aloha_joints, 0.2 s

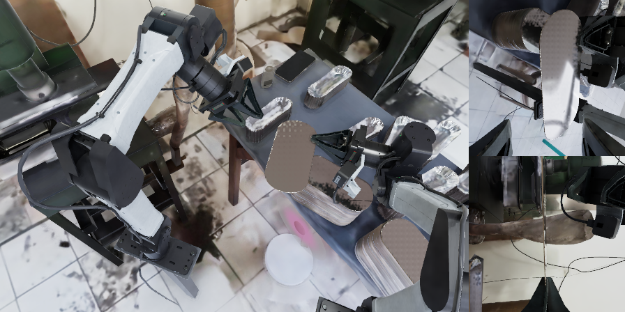R joints 11 93 45 48 -82 -89, 305 -33 240, -4 100 0, 3 0 100, 0. L joints -4 87 98 -91 47 -13, 261 117 304, 6 -73 -68, 4 -67 74, 50. Camera -120 1 790, 49 19 -85, 36 -93 0
[-0.077, 1.524, 1.714, -1.585, 0.814, -0.220, 0.51, 0.192, 1.632, 0.781, 0.843, -1.425, -1.555, 0.00]

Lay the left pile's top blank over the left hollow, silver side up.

[-0.078, 1.515, 1.709, -1.612, 0.852, -0.205, 0.51, 0.194, 1.641, 0.801, 0.834, -1.466, -1.562, 0.00]
